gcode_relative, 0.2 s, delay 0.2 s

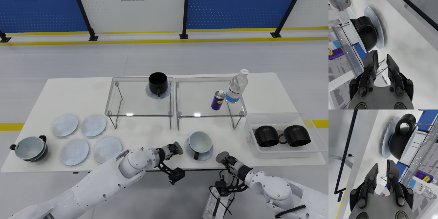R 404 -205 42, 68 46 -58, 41 42 81, 22. L 446 -22 45, 41 -71 -57, -19 55 -81, 21. Camera 157 31 780, 57 1 -82, -1 -100 -2

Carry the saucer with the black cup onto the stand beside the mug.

T1 G91 G1 X3.9 Y6.4 Z-10.0 A0.0 B0.0 C0.0 S21.9
T2 G91 G1 X0.2 Y-7.5 Z-10.8 A-0.1 B-0.4 C-0.4 S22.1
